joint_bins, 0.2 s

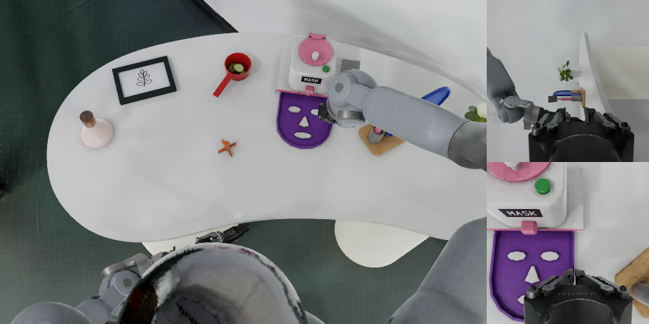R joints 19 56 -89 77 143 -24 44, 598 -224 17, 29 -4 -96, -11 -99 1, 4. L joints 95 -57 -6 -98 88 -24 -32, 291 -11 65, 49 -87 0, 0 0 -100, 31. Camera 2 -20 1143, 39 2 -92, 4 -100 0

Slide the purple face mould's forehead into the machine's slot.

128 131 128 121 128 124 125 0 128 128 128 128 128 128 128 81
